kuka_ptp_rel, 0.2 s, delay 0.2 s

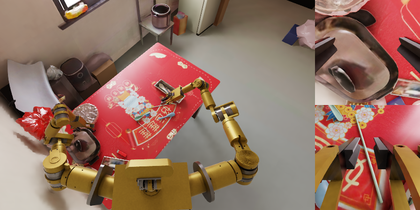R joints -27 74 69 -24 64 78 -81, 610 -83 63, 5 64 -77, 100 -9 -1, 23. L joints 33 48 -64 -115 -77 136 -68, 354 491 124, 3 0 -100, 0 -100 0, 91. Camera -86 -33 1300, 48 0 -88, -3 -100 -1

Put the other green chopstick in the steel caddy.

R: PTP_REL {A1 -0.14, A2 0.56, A3 0.48, A4 2.04, A5 -0.31, A6 -1.16, A7 -1.74}
R: GRIP(24.2)
